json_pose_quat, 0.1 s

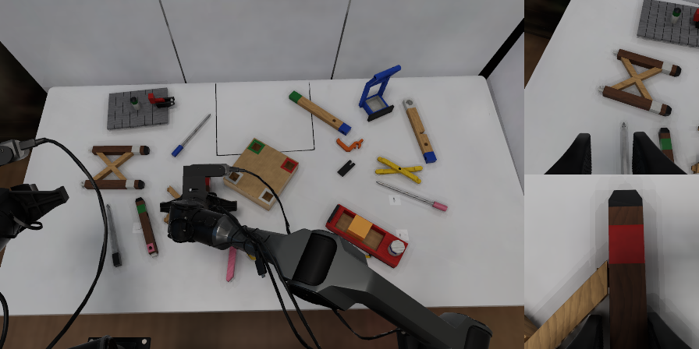R 337 149 13, 50 0 -87, -2 -100 -2, 23. L 240 377 313, 67 20 -71, 29 -96 1, 22. Camera 1 4 861, 43 1 -90, -3 -100 -2
{"right": {"position": [0.337, 0.149, 0.013], "rotation": [0.005, -0.966, 0.011, -0.257], "gripper": 0.023}, "left": {"position": [0.240, 0.377, 0.313], "rotation": [0.053, -0.916, -0.136, -0.375], "gripper": 0.022}}

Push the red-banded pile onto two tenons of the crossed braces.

{"right": {"position": [0.336, 0.152, 0.014], "rotation": [-0.002, -0.966, 0.010, -0.257], "gripper": 0.021}, "left": {"position": [0.240, 0.378, 0.312], "gripper": 0.023}}
